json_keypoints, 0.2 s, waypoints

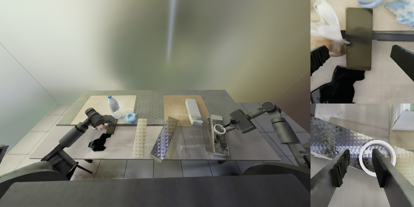R 494 -587 132, 0 50 -87, 100 0 0, 34. L 603 424 95, 34 1 -94, 1 -100 -1, 95. Base. Camera 60 -2 871, 71 -1 -70, -2 -100 -1
{"right": {"points": [494.6, -647.0, 235.9, 467.4, -587.0, 132.0, 521.2, -587.1, 131.9]}, "left": {"points": [562.3, 423.2, 207.7, 603.0, 366.6, 94.3, 602.4, 481.5, 95.0]}, "base": [0.0, 0.0, 0.000]}

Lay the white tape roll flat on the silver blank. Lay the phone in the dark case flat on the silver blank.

{"right": {"points": [494.1, -645.8, 220.1, 467.4, -585.9, 116.1, 520.9, -586.0, 116.1]}, "left": {"points": [551.8, 425.1, 196.6, 592.5, 367.4, 83.9, 592.7, 482.1, 83.6]}, "base": [0.0, 0.0, -0.001]}
